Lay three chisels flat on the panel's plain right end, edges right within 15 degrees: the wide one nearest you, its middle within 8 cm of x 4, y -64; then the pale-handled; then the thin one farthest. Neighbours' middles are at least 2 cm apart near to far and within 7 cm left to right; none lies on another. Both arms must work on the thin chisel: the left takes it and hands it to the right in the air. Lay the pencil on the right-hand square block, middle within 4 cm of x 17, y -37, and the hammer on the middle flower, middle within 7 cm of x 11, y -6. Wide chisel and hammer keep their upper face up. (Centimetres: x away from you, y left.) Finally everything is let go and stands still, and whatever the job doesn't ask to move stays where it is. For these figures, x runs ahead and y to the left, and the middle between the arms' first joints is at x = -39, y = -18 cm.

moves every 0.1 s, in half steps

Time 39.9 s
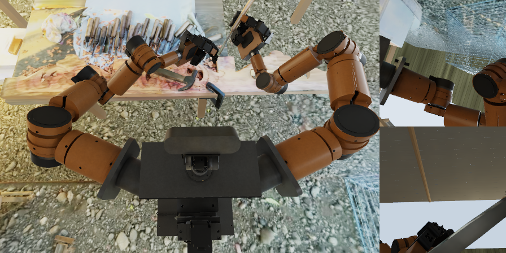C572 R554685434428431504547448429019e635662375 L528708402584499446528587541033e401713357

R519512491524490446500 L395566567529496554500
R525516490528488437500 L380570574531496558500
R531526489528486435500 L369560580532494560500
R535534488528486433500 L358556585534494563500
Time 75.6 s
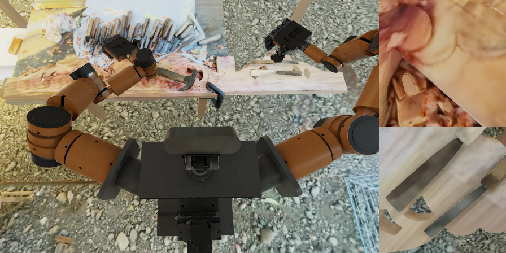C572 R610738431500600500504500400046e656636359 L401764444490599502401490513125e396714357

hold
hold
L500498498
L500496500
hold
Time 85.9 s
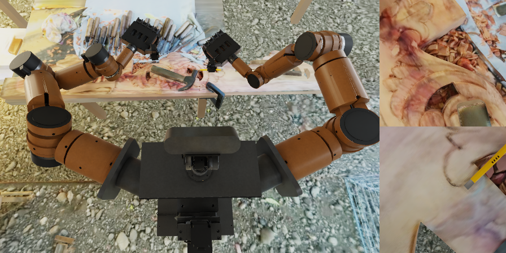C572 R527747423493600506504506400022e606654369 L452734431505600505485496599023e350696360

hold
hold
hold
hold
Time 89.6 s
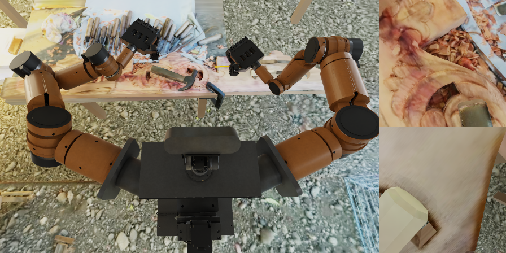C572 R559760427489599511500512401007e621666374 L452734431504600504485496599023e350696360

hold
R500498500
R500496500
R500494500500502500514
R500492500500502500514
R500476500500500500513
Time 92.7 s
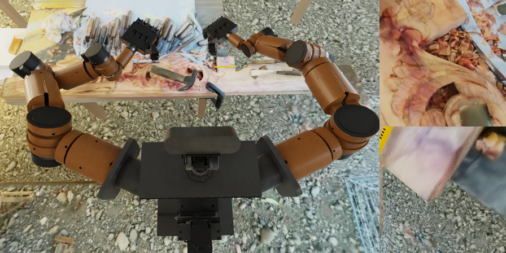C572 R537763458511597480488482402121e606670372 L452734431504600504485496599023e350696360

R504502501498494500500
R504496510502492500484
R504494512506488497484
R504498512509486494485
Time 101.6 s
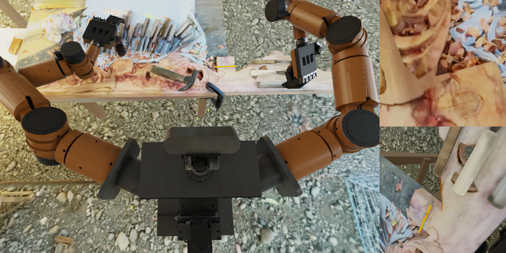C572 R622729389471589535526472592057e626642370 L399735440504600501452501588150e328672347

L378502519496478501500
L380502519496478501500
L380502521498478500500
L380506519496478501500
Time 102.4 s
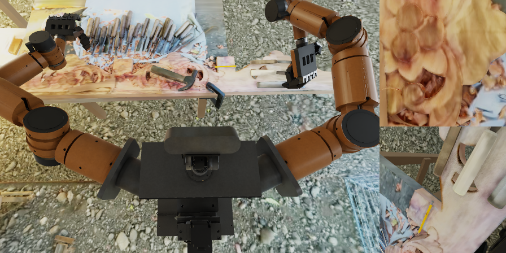C572 R622729389471589535526472592057e626642370 L346738448505600495426507567150e318665335

L380512519496480499500
L381514517495480497500
L381516517493480497500
L381516517493480497500
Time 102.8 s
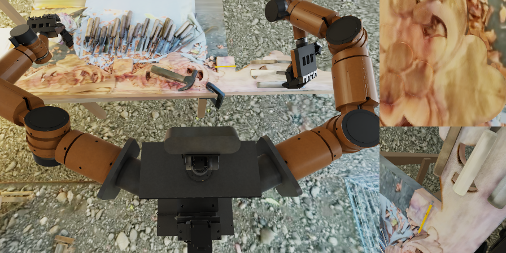C572 R622729389471589535526472592057e626642370 L319741452508599491417511554150e318665335

L383514517493480497500
L383514519493480497500
L385516518495480497500
L408532519497484496500e515548528
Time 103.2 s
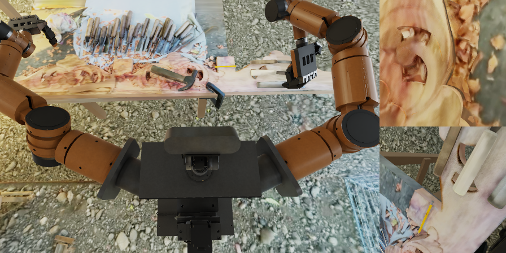C572 R622729389471589535526472592057e626642370 L294744457510599488410514541150e321670339

L432548521497488496500e520562535
L456564515498492498500
L487564518
L495554509
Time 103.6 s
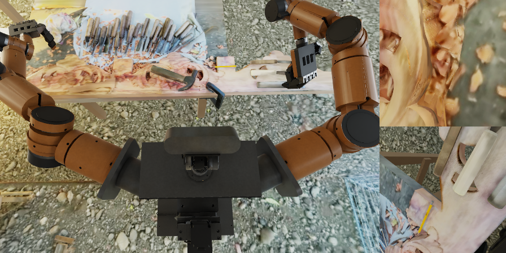C572 R622729389471589535526472592057e626642370 L285757460512599488408515537150e326681346

L503542506
L500530502
L502524500
L512512502
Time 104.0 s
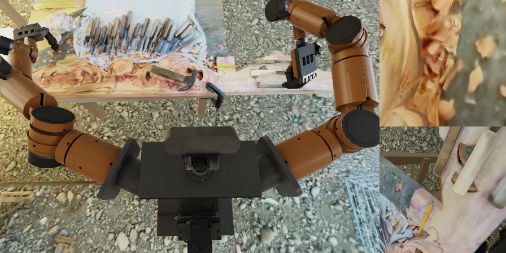C572 R622729389471589535526472592057e626642370 L286763461512599488408516537150e328686348

L523502506
L524500508
L524500508
L519500505
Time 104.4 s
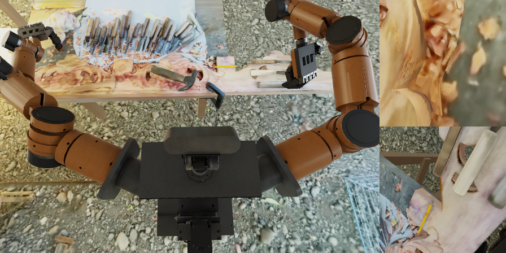C572 R622729389471589535526472592057e626642370 L291763462512599488408516537150e329686348

L515500504
L507500503
hold
hold
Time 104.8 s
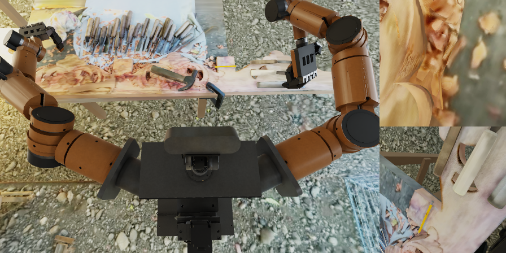C572 R622729389471589535526472592057e626642370 L292763462512599488408516537150e328685348

hold
L495492495
L490484487
L491460483
L495440483
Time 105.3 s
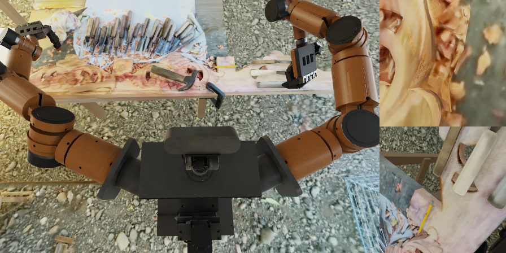C572 R622729389471589535526472592057e626642370 L291757460512598488408516537150e324680345

L506424473
L514412461
L519420456
L523428456
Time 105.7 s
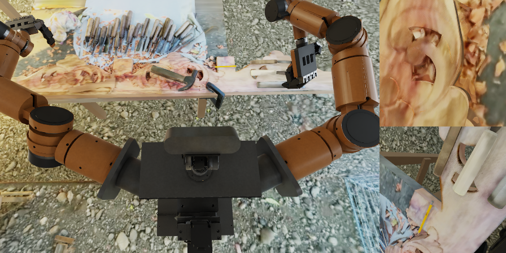C572 R622729389471589535526472592057e626642370 L295740451512598488408516537150e318666336

L517450467
L509470482
L505488491
hold
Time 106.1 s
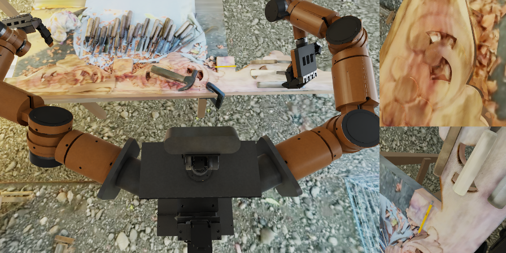C572 R622729389471589535526472592057e626642370 L297734448512599488408516537150e316661331

hold
hold
hold
hold
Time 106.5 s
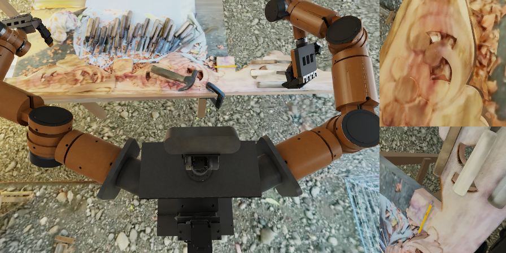C572 R622729389471589535526472592057e626642370 L297734448512599488408516537150e316661331

hold
hold
hold
hold
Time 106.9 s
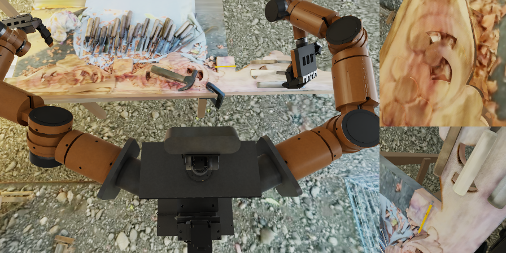C572 R622729389471589535526472592057e626642370 L297734448512599488408516537150e316661331

hold
hold
hold
hold
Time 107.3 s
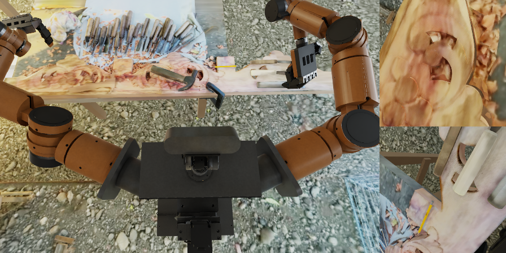C572 R622729389471589535526472592057e626642370 L297734448512599488408516537150e316661331

done
